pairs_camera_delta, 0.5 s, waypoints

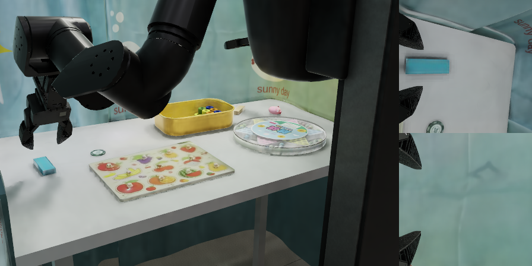R 118 -303 1512, -60 0 80, 78 -21 59, 92. L -376 27 1061, -31 60 74, 84 -19 51, 58. Camera 465, 0 -94 -34

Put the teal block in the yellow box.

L: position x=-8 y=+6 z=+4 rotation rx=-0.7 ry=-0.6 rz=-0.7 grip=-1
